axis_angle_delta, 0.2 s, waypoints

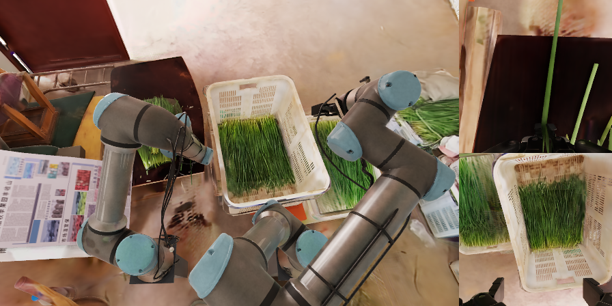R 377 -326 606, 47 3 -88, -1 100 3, 88. L 553 188 16, 0 1 -100, -22 97 1, 8. Camera -97 8 1248, 47 -3 -88, -2 -100 2

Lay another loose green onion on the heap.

left position: 0.0 0.7 5.2; rotation: -0.70 -0.71 0.05 0.1
